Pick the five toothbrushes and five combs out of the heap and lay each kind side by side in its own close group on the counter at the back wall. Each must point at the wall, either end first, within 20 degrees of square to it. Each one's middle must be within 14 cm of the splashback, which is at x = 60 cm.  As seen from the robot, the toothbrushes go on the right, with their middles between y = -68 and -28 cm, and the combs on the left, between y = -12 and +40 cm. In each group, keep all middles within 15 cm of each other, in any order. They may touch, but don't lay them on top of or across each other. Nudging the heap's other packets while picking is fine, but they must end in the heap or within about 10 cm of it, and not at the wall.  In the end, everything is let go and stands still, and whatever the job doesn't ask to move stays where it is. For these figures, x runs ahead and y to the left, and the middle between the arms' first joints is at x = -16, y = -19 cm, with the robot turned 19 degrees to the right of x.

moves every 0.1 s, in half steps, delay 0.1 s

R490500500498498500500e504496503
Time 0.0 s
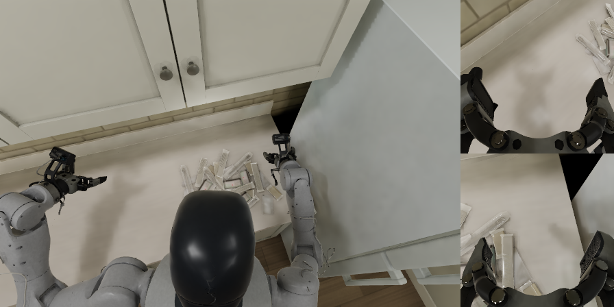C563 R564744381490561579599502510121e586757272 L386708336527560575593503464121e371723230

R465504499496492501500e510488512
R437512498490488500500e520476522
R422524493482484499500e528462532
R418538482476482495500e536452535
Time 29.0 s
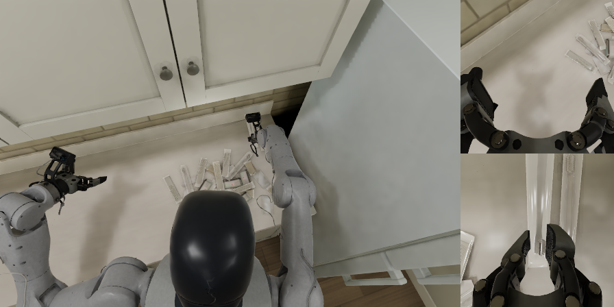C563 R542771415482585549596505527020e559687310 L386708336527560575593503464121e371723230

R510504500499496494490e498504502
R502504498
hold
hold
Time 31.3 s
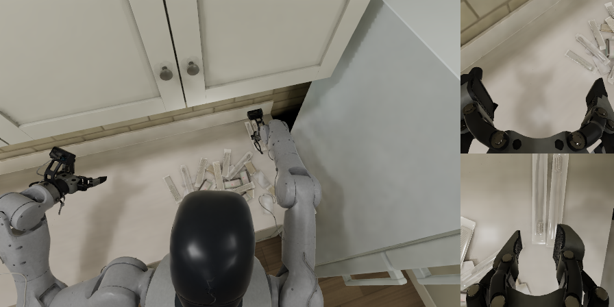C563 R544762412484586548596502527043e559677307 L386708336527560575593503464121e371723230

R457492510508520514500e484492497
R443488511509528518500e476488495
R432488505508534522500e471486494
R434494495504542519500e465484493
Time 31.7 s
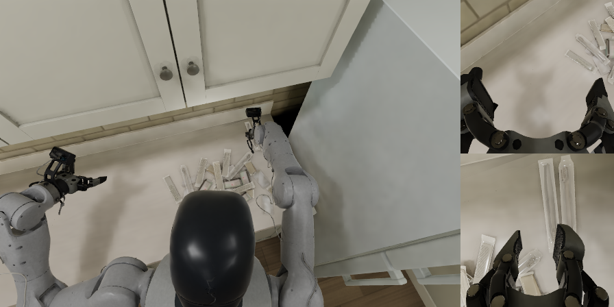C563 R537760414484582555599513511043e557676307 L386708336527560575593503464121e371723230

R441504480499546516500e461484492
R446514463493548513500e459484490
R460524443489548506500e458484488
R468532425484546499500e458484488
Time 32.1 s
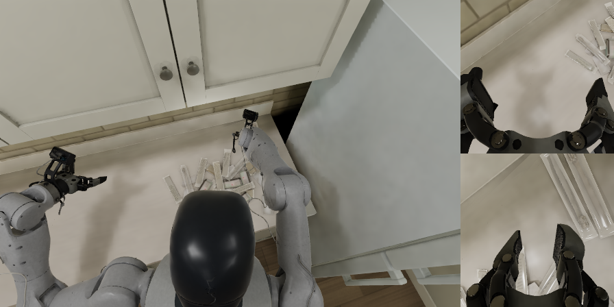C563 R528762409495582558594523475043e549673305 L386708336527560575593503464121e371723230

R477538408481542494500e460484486
R483536401477536492500e464486487
R491532400476530487500e468488488
R495524411478522486500e472492488
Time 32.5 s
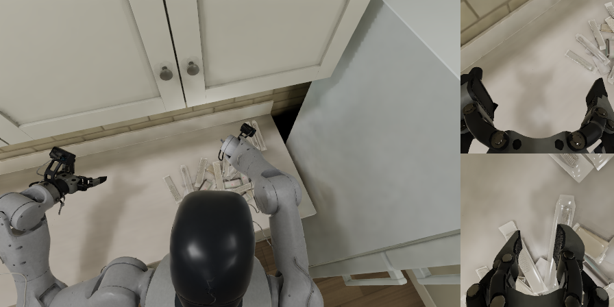C563 R525769390515589543582513444043e542670303 L386708336527560575593503464121e371723230

R496518428484514489500e480492490
R498508457491508494500e487494493
R499502482e494496497
hold
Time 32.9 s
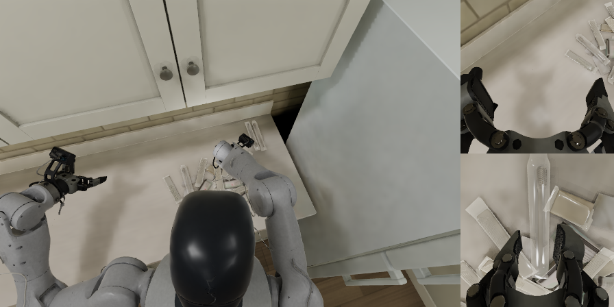C563 R524773378524592532576503435043e539669301 L386708336527560575593503464121e371723230

hold
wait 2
R502504502500498498494
R503508507498496498494
R505514507
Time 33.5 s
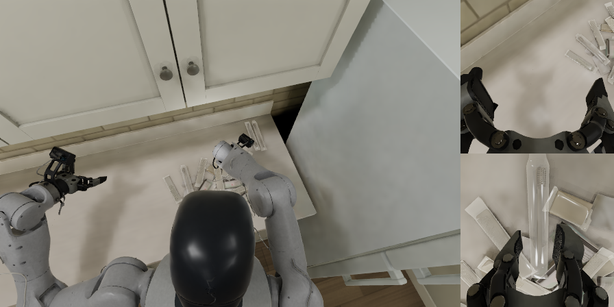C563 R524773378524592532577502437039e539669301 L386708336527560575593503464121e371723230

R507516507500496500500
R507516507
R506516503
R504518501e512516511
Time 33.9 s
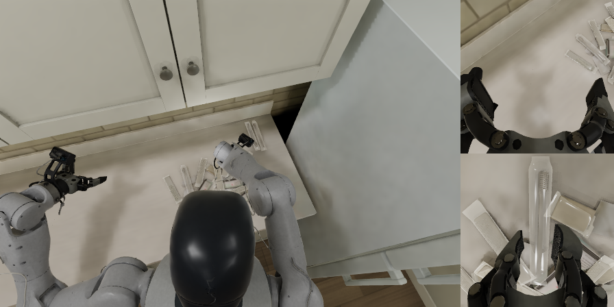C563 R525775379524592532578502438038e539671303 L386708336527560575593503464121e371723230

R502518502e514516511
R500518500
R500518500
R500514500
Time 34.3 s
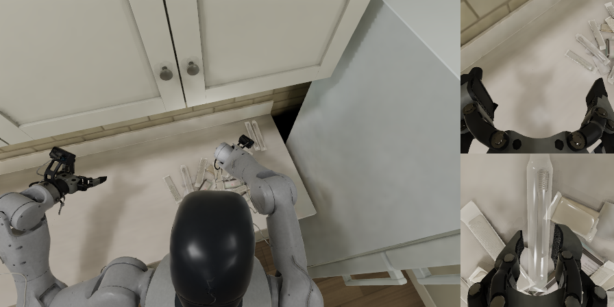C563 R526778379524591532578501438038e540673304 L386708336527560575593503464121e371723230

R500512502
R502512502
R502512502
R502514500
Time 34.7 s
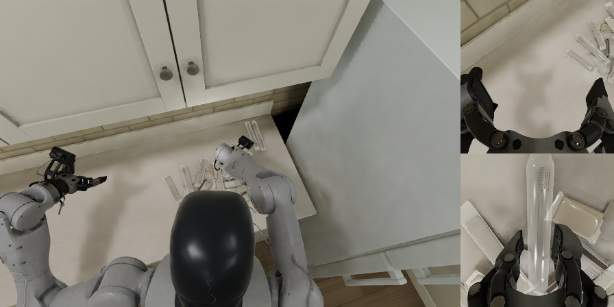C563 R525780379524592533578502438038e540675304 L386708336527560575593503464121e371723230

R502516498
R500500500
R500500500
hold
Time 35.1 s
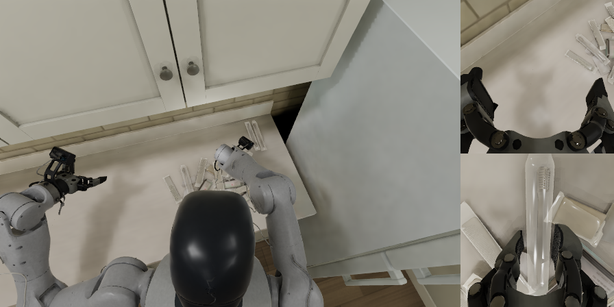C563 R526781380524592532578502438038e540675305 L386708336527560575593503464121e371723230

hold
R500500500502500500462
R500500500502500500462
R500500500500500500475
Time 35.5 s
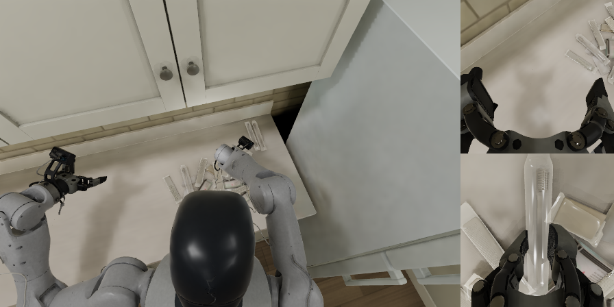C563 R526781380524591533578502438024e540675305 L386708336527560575593503464121e371723230

R500500500500500500478
R500464502500500500478
R500430500500500500478
R499406506
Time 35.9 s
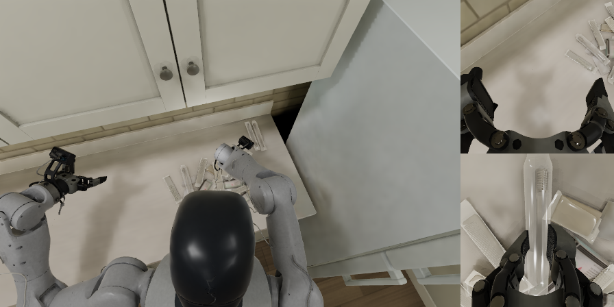C563 R525775379524592532578501438023e541672303 L386708336527560575593503464121e371723230

R499406504
R499444504
R499478504
hold
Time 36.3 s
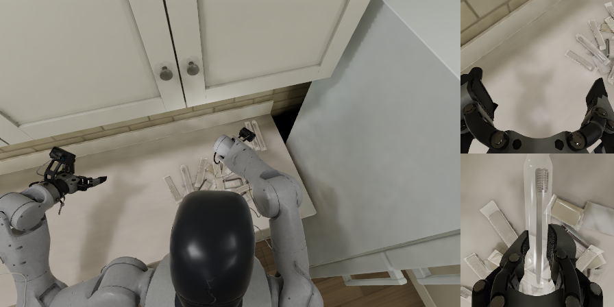C563 R525763380524591533578502438023e542665300 L386708336527560575593503464121e371723230

hold
R498500508502498502490e502502502
R491500535507492505490e505510507
R486498573516484511490e510522514
R483496599524478515490e514534521
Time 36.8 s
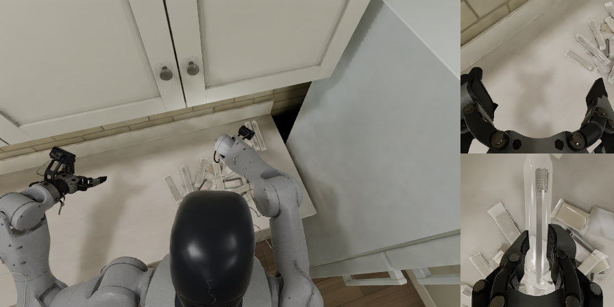C563 R523763387517590540582509444023e543667302 L386708336527560575593503464121e371723230

R486494613526472515490e518544524
R490494616526464513490e521554527
R501496610525458507490e523562527
R512504594520452500490e524566525
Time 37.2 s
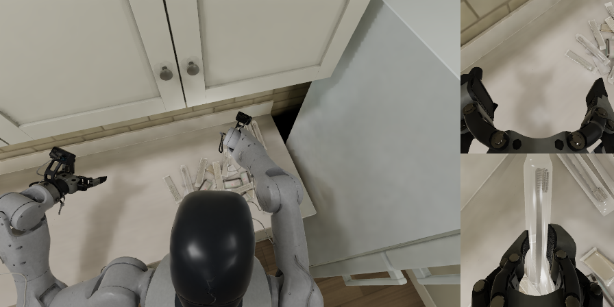C563 R519760411496581558593525472023e546676306 L386708336527560575593503464121e371723230

R524514574516450491490e522570523
R537526552511452484490e523568519
R545536531506456481490e522566514
R552540516501460476490e518560510
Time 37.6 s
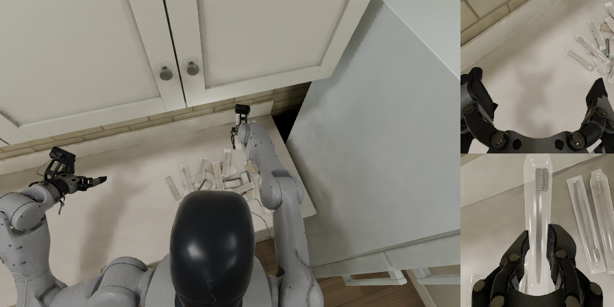C563 R523763422481577561598516509023e550688310 L386708336527560575593503464121e371723230

R554540504497468475490e515552507
R545532499498476481490e511540504
R531522498498486489490e508524502
R516510499499496496490e504512501
